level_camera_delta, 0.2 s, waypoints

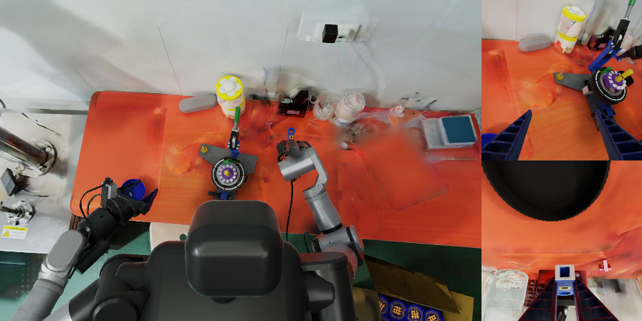R 195 1172 456, 6 86 51, -100 3 6, 20. L -306 1032 248, 53 39 75, 84 -32 -43, 79. Camera 1244, 0 95 31, 100 0 0

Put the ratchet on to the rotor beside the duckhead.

R479476484502481497480 L500500500500500500501
